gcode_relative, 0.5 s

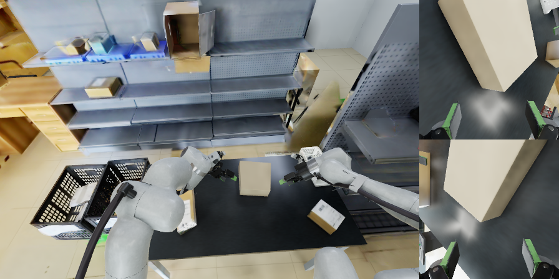R 513 -353 124, 2 68 -74, 27 -71 -65, 87. L 562 -57 118, -7 -71 -71, -43 -62 66, 88. Camera -49 57 1103, 69 0 -72, -4 -100 -4

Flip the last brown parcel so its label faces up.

T1 G91 G1 X1.2 Y5.3 Z-55.5 A-0.4 B0.5 C-0.2 S28.3
T2 G91 G1 X-1.5 Y-5.1 Z-54.3 A0.0 B-0.4 C-0.3 S30.7
